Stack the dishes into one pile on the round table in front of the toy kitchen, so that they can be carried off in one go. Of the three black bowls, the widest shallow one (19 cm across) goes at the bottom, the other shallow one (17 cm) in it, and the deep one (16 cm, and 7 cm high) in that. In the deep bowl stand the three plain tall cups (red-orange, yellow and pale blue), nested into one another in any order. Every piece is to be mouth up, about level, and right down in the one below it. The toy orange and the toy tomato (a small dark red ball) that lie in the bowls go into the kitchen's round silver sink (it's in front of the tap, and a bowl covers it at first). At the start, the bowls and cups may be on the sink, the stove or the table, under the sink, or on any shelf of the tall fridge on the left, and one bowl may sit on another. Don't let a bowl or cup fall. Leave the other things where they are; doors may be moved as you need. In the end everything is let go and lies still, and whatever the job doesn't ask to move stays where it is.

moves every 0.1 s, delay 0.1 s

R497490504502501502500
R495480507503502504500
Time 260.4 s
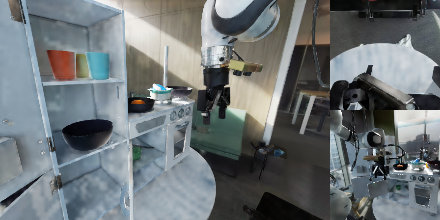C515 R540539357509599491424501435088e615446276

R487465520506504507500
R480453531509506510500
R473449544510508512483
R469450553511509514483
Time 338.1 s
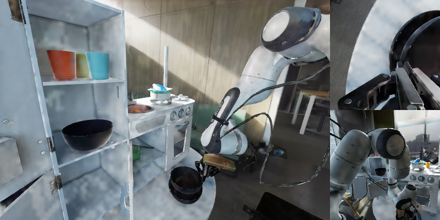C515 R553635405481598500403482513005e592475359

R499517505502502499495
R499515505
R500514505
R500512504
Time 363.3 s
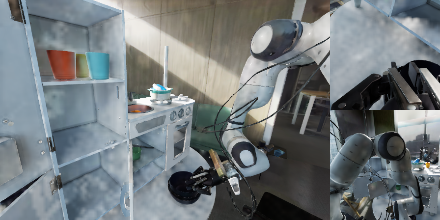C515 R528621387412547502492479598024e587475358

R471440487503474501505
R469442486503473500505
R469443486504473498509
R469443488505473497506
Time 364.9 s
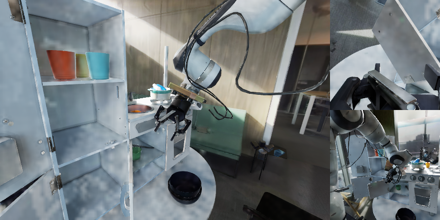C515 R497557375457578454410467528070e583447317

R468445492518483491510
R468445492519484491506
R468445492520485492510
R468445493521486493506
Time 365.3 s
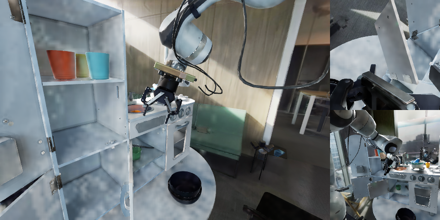C515 R489541373472590467404471505082e584445309

R468446493521487494505
R467446493522488495500
R467447493523489495500
R466447493524489496500
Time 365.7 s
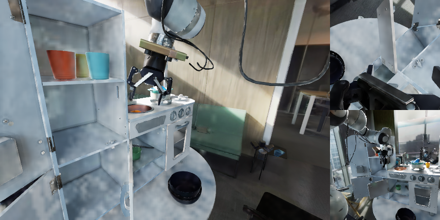C515 R481525371480597487403478485087e586443302

R465447494524490498500
R464447494524491499500
R463448495525491501500
R463449496525492503500
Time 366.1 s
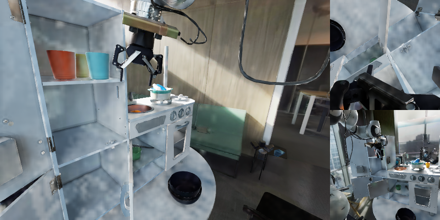C515 R473509369483598512405488470087e587443297

R462450495525492504500
R463450495525493505500
R462450495525493506500
R462450494525493507500
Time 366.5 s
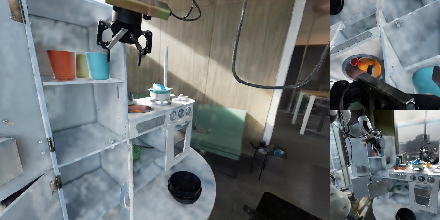C515 R464494368478590537408494460087e588443293

R462451494524493508500
R463452495524493508500
R467460497519494508500
R470469498515495507500
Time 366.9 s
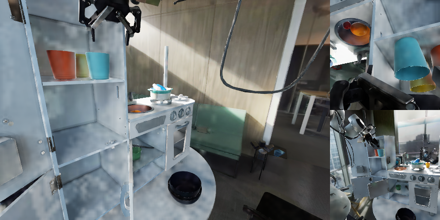C515 R456480366469576558412500453087e589443290

R477481500509497505500
R483489501504498504500
R487494501501499503500
R488496501
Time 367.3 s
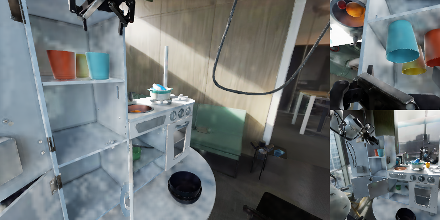C515 R453476366466570563413502451087e589443289

R489497501
R489497501
R490498501
R491499501
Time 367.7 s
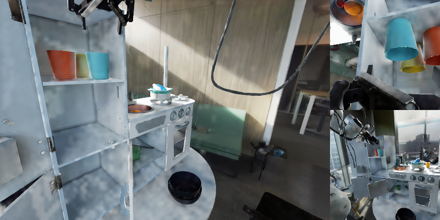C515 R452475366465569563413501451087e589443290

R493500501
R496501501
hold
hold
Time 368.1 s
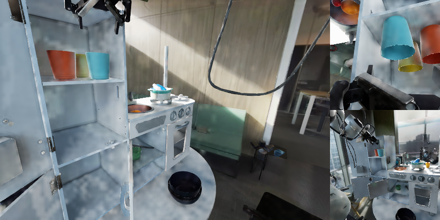C515 R450476366464570562413500451087e588443291

hold
hold
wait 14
R498507505
R495512509
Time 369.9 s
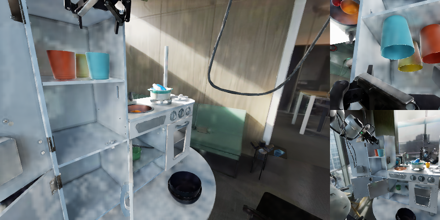C515 R450476366464569563413500451087e587443291

R489520517
R483528523
R482524519
R480525519
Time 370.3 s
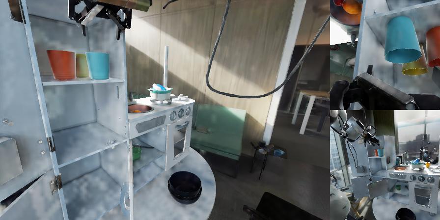C515 R449481371466569564413501452087e586443294

R481521517
R482516514
R483515513
R483512513
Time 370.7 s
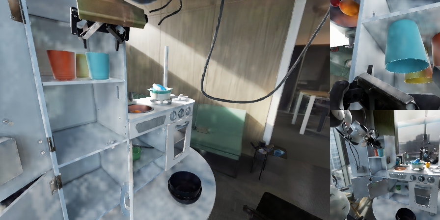C515 R447487376466569563413501451087e583444298

R483511512
R484508510
R484506509
R485505509
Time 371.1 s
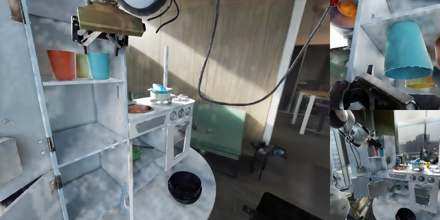C515 R445491378466569563413501451087e581444300

R485505509
R485506510
R486506509
R487504507
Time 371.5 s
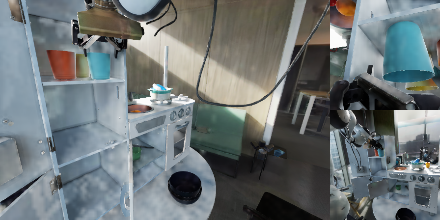C515 R444492380466569563413501451087e580444301

R488502506
R489500504
R489499504
R489499504
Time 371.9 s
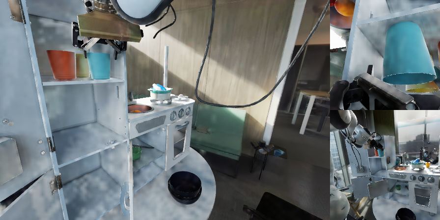C515 R444493380466569563413501451087e579445302

R489500504
R490501503
R493501502
R495501500499500500460
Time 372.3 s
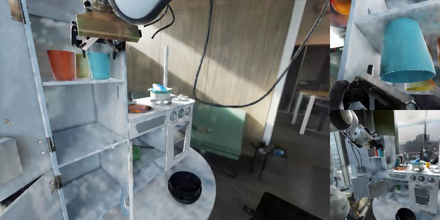C515 R442493381465569563413500451087e578445304

R498499499500500500460
R500499498500500500460
R502499498500500499460
R503500499500500499460
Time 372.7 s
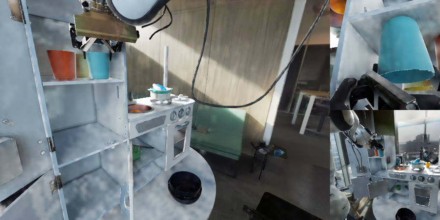C515 R440493381464569562413499450074e577445305

R503500499500500499460
R503500500
R503500500
R503500499
R503500499
R503500499
R503500499
R503500499
R503499499
R502499499
R502499499
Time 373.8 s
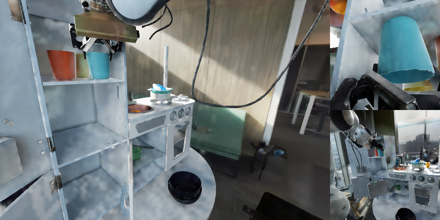C515 R441493381464570562413500451074e577445305

hold
hold
hold
hold
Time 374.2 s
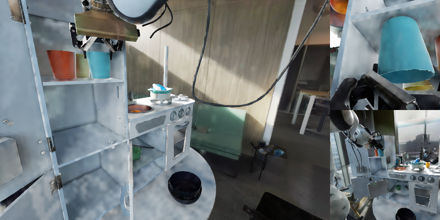C515 R441492381465570562413500450074e577445304

hold
hold
R503494497
R506487495
R517487486500501500490
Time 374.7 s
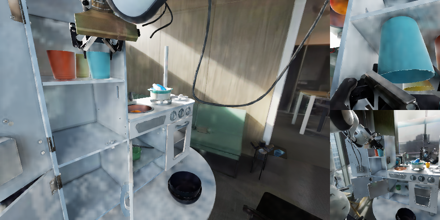C515 R441492381464570562413500450074e579445303

R528490478500502500490
R533495474501503500490
R539505475501504500490
R543513477501506500490
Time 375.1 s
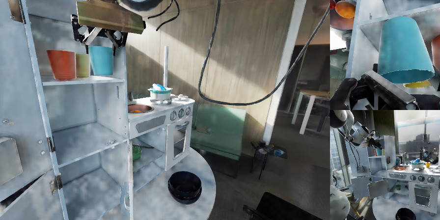C515 R448489374466570562413500451074e584444297

R545520479501507501490
R536518484501506502490
R533522489501506503490
R530527494500506504490
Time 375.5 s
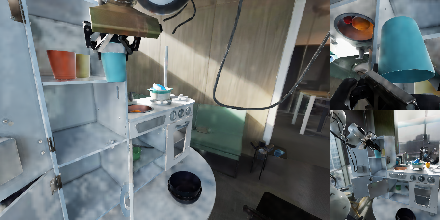C515 R460495369471571564410503457074e591443288

R530532497500507504490
R523527498501505504490
R522528501501505504490
R522528505502505504490
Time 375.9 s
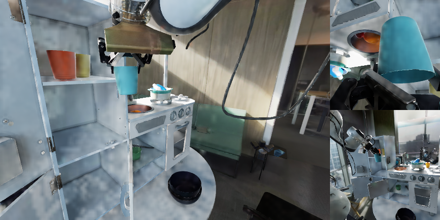C515 R469505368475572565407502462074e595443284

R523532508503506504490
R518526508503505504490
R517527509503504504490
R517528511503505504490
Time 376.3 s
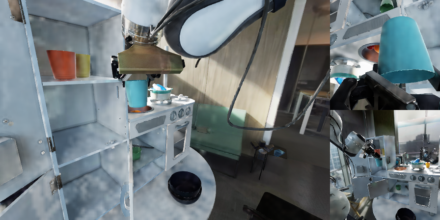C515 R477515370480572566405503468074e596443282

R519531512503505504490
R515526510503504504490
R514527510503504504490
R514528511503504504490
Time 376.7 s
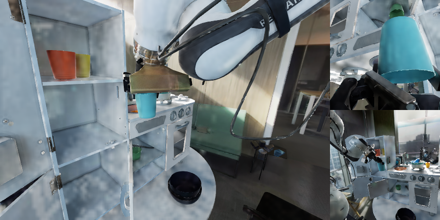C515 R484525374484572568404503474074e596443281

R516532513503505504490
R511527510502503504490
R510529511502503504490
R509531512501503504490
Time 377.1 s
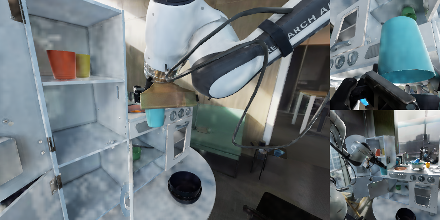C515 R492534378487571570402503479074e594443281

R510536514501504504490
R505532511500503504490
R505534512500503504490
R505535513500503504490
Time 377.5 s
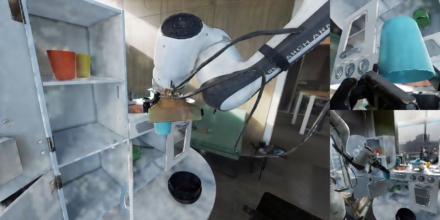C515 R499543383492570571401503485074e592443284

R507538514500504504490
R503533511499503504490
R503535512499503504490
R504536513499503504490
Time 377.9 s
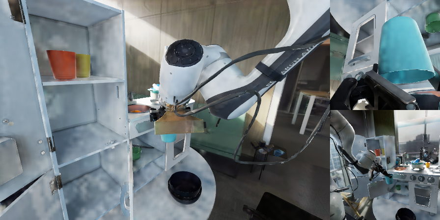C515 R505553387496569572400503491074e588443290

R507540516499503504490
R504534513499503504490
R504535514499504504490
R505536515500504504490
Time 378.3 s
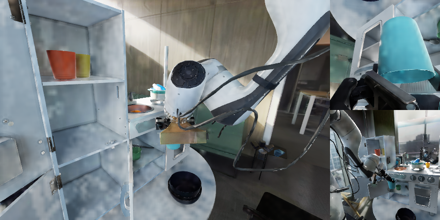C515 R511563391499570572400503495074e585443298

R506539518500505504490
R502534516500504504490
R501535518499504504490
R501537520499504504490
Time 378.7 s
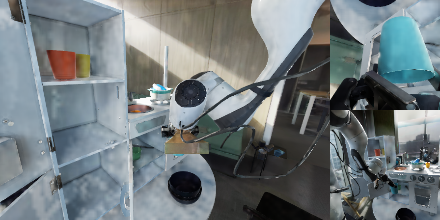C515 R517572395503569572400503501074e583445307

R503540522499504504490
R500536519499504504490
R500539519499503505490
R500541519499503505490
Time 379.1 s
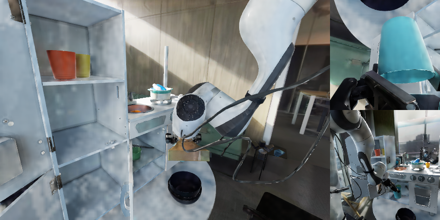C515 R522582400507569572400504506074e581447317

R503544521499503505490
R500539518499503505490
R499541518499502505490
R499543518499500505490
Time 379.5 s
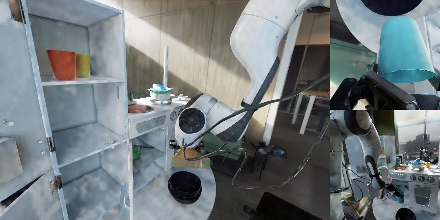C515 R528592405510569572401504510074e579452328

R501547519499500505490
R499542516499500505490e500527545
R497542514499500505490e501529544
R494540511499499505490
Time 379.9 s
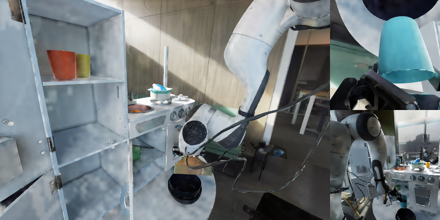C515 R532602409511569572401505511074e578457337

R491537509499499506490
R489534507499499506490
R488529507499499506490
R487521505499499506490
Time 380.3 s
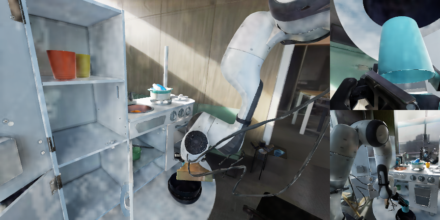C515 R534610411511569572401505510074e578462344

R488519504499499505490
R488517503499499505490e507516520
R489517503499499505490e509517521
R488518502499499506490
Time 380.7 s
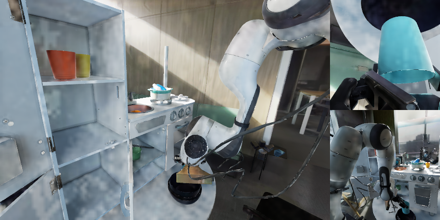C515 R534613412511569572401505510074e578465348

R488518502499499506490
R487518502499499506490
R485515501499499506490
R484511500499500506490
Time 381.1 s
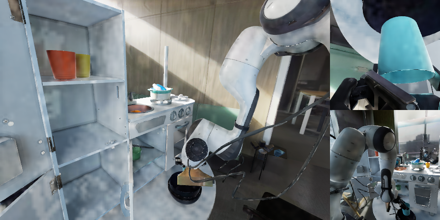C515 R535616413510569572401505510074e580468351

R485509500500500506490e507511513
R485507500500500506490e508510512
R486507500499499506490
R486507499499499505490
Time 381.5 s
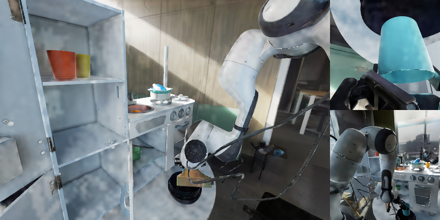C515 R534617413510569572401504510074e580469353

R489506500499500505490
R491504500499500503490
R495502500
R498500500
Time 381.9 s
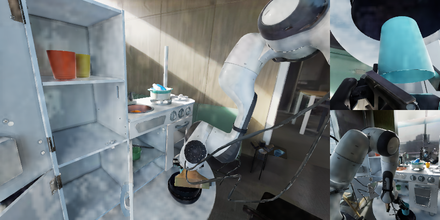C515 R532619413507570571400500510074e581471354

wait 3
R500502499
R500505500
R500508500
R500510500
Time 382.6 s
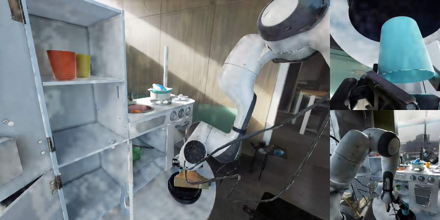C515 R531619413507570571400500510074e582472355

R501512501e507513512
R501511502e509513513
R502512502
R501512502
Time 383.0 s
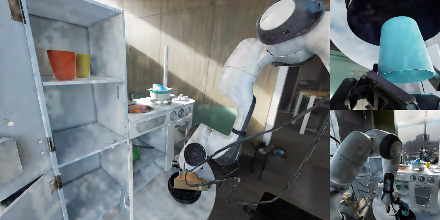C515 R531622412506570571400499510074e583474357

R501512501
R500512501
R500511501e508515512
R500512501e510516513
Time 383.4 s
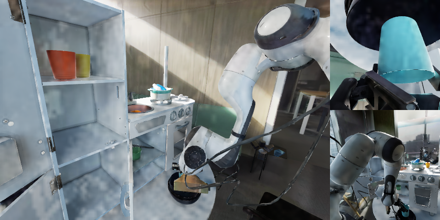C515 R531625413506570571400499510074e584477360

R501510501
R502511501
R501510501
R500510501
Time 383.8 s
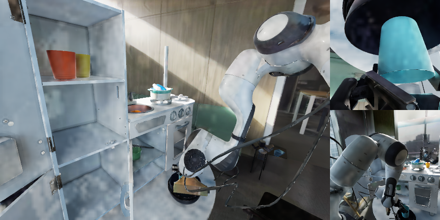C515 R531628413506570571401498511074e586480363

R500511501e509516511
R501512501e510518512
R501513501
R503512501
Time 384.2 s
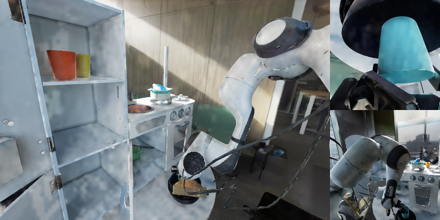C515 R531630413506570571401497511074e587483365

R502511501500499497490
R501510501500498497490
R501511500500498497490e509516509
R502512500500499497490e510518510
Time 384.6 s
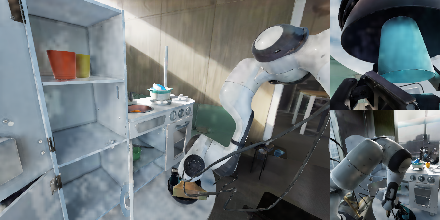C515 R531632413505570571401497510074e589487367

R502513500500499497490
R502514500500499497490
R502511500500499496490
R501510500500499496490e508516507
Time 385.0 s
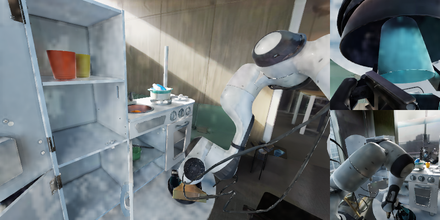C515 R531635413505570571401497511074e591490369

R501510500500498496490e508516507
R502512500499498497490
R503514500499499497490
R503514500499499496490
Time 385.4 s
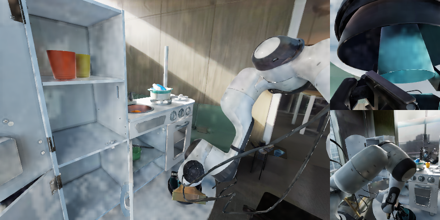C515 R531637413505570571401496511074e593493370

R502511500500499496490
R501508499500498496490e505512505
R502505499500498496490e505509504
R502504499500498496490
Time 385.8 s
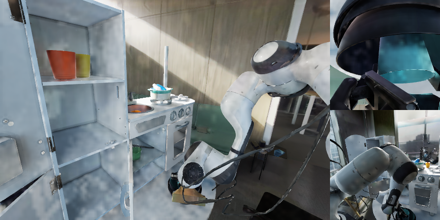C515 R530639413505570571401497511074e593496371

R503503499500499496490
R503503500500499496490
R502503499500499497490
R502503499
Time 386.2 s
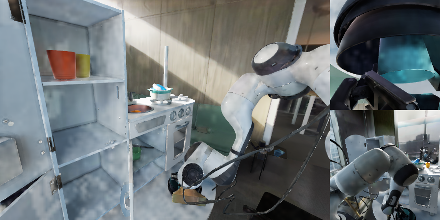C515 R531639413506569572400499510074e594497371

R502503499
R503503499
R503503499
R500500500
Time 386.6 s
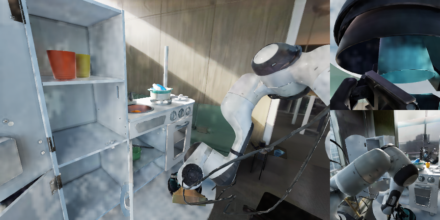C515 R531639413506569572400500509074e594497372

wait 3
R500500500500500500514
R500500500500500500514
R500500500500500500514
R500499500500500500507
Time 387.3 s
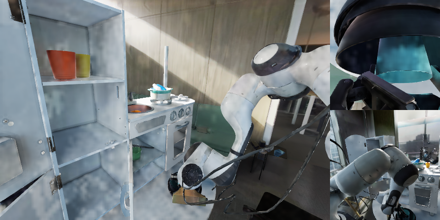C515 R531640413506569572400500509088e594497372

R500497501
R499496501
R499496501
R499496500
R499497500
R499497500
R499497500
R499497500
R500497500
R500497500
R500498500
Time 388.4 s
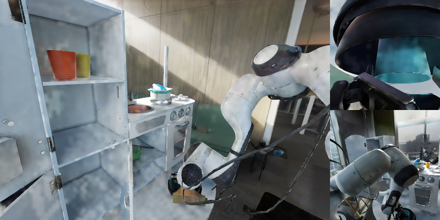C515 R531640413507569572400500509087e594498372

hold
R500499498
R500500498
R501500498
